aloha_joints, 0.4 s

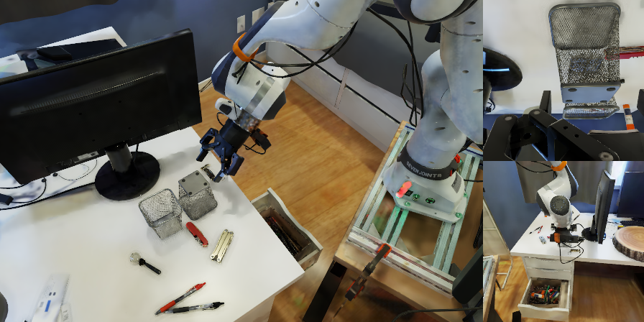R joints 40 24 -14 -131 110 145 -141, 309 -495 127, 67 -26 -70, 36 93 0, 88. Camera 736 -97 877, -53 -35 -77, -55 84 0
[0.704, 0.412, -0.253, -2.291, 1.921, 2.533, -2.466, 1.00]

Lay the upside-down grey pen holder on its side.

[0.712, 0.527, -0.221, -2.190, 1.979, 2.545, -2.488, 1.00]
